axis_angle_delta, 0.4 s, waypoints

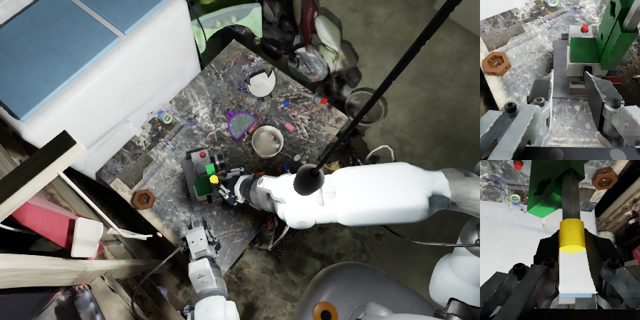R 652 -127 315, 69 5 -72, -6 100 1, 21. L 643 -16 265, 60 -51 -62, -65 -76 0, 27. Camera 483 17 1099, 17 -28 -94, -85 -53 0

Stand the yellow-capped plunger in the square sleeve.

right position: -0.1 0.0 -1.3; rotation: 0.12 0.95 0.30 0.1; gripper: 0.0
left position: 0.0 0.0 0.0; rotation: -0.64 0.74 0.20 0.1; gripper: 2.7
